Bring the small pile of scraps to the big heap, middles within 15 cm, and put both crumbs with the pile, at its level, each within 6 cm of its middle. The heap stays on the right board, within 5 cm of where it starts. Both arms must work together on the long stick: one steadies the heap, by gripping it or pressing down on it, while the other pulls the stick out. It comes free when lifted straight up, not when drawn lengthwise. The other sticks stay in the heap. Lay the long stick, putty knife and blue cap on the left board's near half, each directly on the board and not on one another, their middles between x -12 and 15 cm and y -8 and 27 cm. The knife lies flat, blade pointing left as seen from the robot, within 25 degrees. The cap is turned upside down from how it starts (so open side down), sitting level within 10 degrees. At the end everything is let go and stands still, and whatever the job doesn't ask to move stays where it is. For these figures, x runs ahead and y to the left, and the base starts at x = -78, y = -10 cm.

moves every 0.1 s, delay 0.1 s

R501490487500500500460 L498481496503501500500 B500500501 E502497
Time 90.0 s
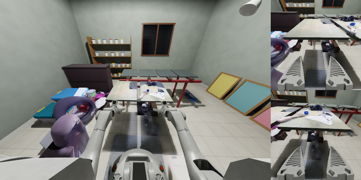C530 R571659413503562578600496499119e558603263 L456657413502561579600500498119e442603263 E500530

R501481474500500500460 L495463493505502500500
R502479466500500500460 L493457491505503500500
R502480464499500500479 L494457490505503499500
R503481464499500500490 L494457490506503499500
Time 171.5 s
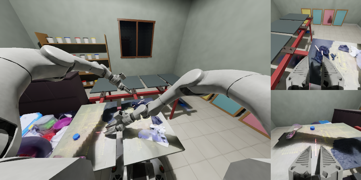C530 R442644338416554494493501600039e576540323 L487607420562575523534501406058e434508322 E500530

R501467499
R513455505501501500521
R525452508501501500521
R532453510501501499511
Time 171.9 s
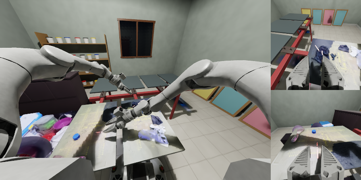C530 R446630336416554493492501600058e581529322 L487607420562575523534500406058e434508322 E500530

R532452509
R519470507
R506488506
R502499502
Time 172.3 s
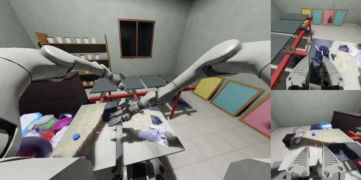C530 R454618338416554494493500600059e589518320 L487607420562575523534500406058e434508322 E500530

hold
hold
hold
hold
hold
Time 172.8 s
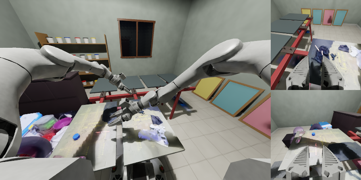C530 R454618338416554494493500600059e589517320 L487607420562575523534500406058e434508322 E500530

hold
hold
hold
hold
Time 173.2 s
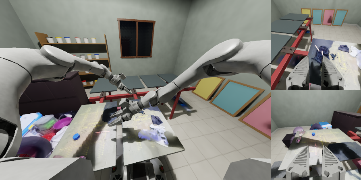C530 R454618338416554494493500600059e589517320 L487607420562575523534500406058e434508322 E500530

hold
hold
hold
hold
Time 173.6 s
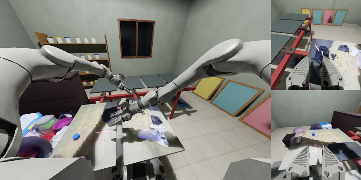C530 R454618338416554494493500600059e589517320 L487607420562575523534500406058e434508322 E500530

hold
hold
hold
hold
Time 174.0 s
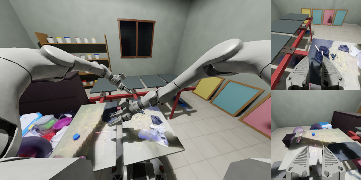C530 R454618338416554494493500600059e589517320 L487607420562575523534500406058e434508322 E500530

done
